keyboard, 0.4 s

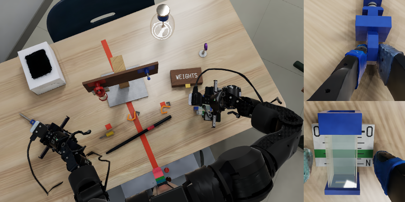R 198 1091 238, -26 97 4, 9 -2 100, 51. L -389 1088 157, -70 58 42, 51 0 86, 8. Camera 1105, 0 97 23, 100 0 0

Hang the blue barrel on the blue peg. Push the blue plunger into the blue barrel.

R> a4 r24 s2 j1 x14 L> d2 r25 s2 k1 e1 l1 x8
